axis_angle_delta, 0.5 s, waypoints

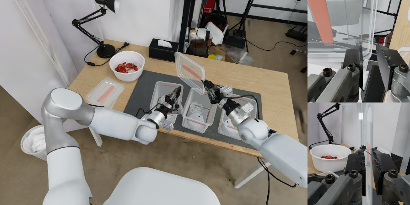R 638 -63 305, 68 73 3, 72 -68 10, 10. L 649 39 203, 95 -32 1, -7 -22 -97, 19. Camera 37 7 924, 56 16 -81, 26 -97 -1

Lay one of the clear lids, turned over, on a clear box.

right position: -4.7 -8.1 -3.7; rotation: -0.84 -0.42 -0.35 36.8; gripper: 0.0
left position: -3.8 10.0 -0.1; rotation: 0.85 0.14 -0.51 19.0; gripper: 1.9
